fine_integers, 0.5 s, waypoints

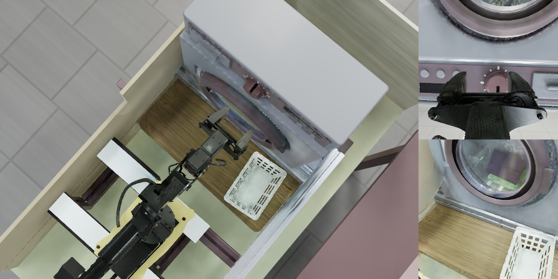R 265 5 404, 97 0 -23, -1 100 -3, 55. Camera 113 -65 1412, 9 8 -99, 69 -72 0
26462,525,40440,-291,18045,-194,5545

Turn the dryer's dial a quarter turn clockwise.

28953,2102,43045,-653,15746,267,5596
